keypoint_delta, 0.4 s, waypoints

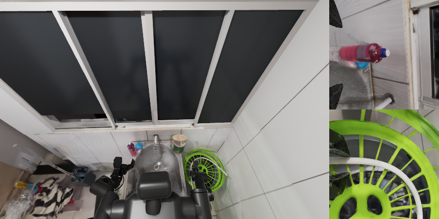R 312 1572 447, 4 93 38, 99 1 -12, 30. L -300 1108 426, 5 57 82, 100 0 -6, 95. Camera 1318, 1 76 65, 100 -1 0

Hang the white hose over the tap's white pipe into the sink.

R498509507496500500505500499
